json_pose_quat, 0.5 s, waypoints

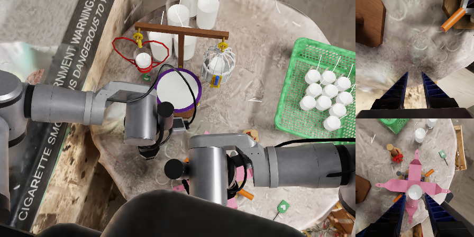R 264 -87 140, 20 -27 -94, -79 -62 1, 50. L 301 150 69, 0 0 -100, -86 -52 0, 39. Camera 138 7 914, 30 9 -95, 27 -96 0
{"right": {"position": [0.264, -0.087, 0.140], "rotation": [0.081, 0.887, -0.430, 0.149], "gripper": 0.050}, "left": {"position": [0.301, 0.150, 0.069], "rotation": [0.002, -0.871, 0.492, 0.002], "gripper": 0.039}}

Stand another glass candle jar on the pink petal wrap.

{"right": {"position": [0.269, -0.086, 0.128], "rotation": [0.079, 0.886, -0.431, 0.154], "gripper": 0.040}, "left": {"rotation": [0.001, -0.874, 0.485, 0.001], "gripper": 0.040}}
